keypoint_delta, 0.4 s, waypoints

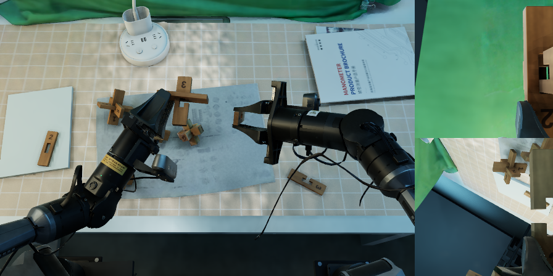R 62 620 298, -78 50 38, -7 53 -85, 25. L -77 574 310, 54 -15 83, 10 99 12, 24. Camera 855, 0 92 38, 100 0 0

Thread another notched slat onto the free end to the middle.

R499474473489467498479428538 L500500500498476497503524503
